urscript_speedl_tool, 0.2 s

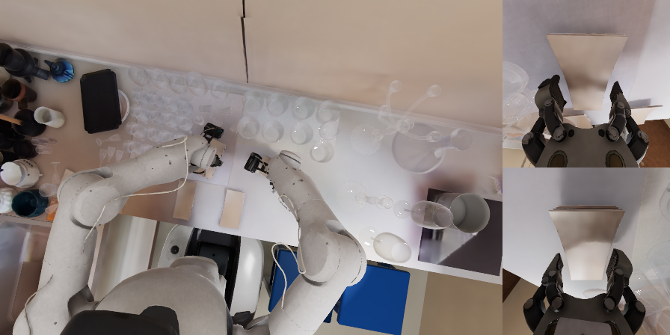R 98 1039 30, 0 100 0, 44 1 90, 85. L -167 1056 83, 0 100 0, 92 0 -40, 85. Camera 1071, 0 100 5, 100 0 0

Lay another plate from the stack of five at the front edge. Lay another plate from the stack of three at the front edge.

speedl(in_tool([-0.001, -0.001, 0.003, -0.03, -0.01, 0.01]), a=5) # right
rq_move(150) # right
speedl(in_tool([0.001, 0.001, 0.002, 0.00, -0.01, 0.00]), a=5) # left
rq_move(149) # left
